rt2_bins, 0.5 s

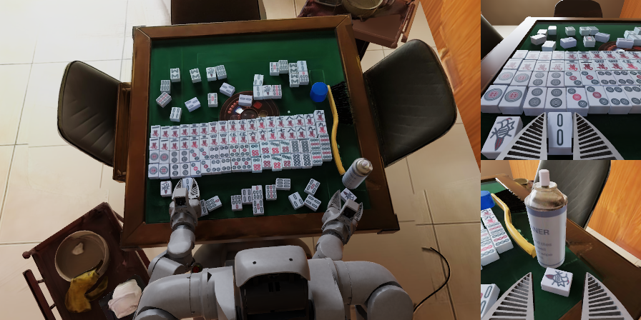R 285 -327 65, 63 -47 -62, -60 -80 0, 72. L 396 222 36, 82 1 -57, 1 -100 0, 35. Camera -36 54 1284, 38 -2 -93, -7 -100 -1

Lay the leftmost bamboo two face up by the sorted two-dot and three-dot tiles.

0 128 128 128 128 128 128 103 128 128 124 128 128 128 207
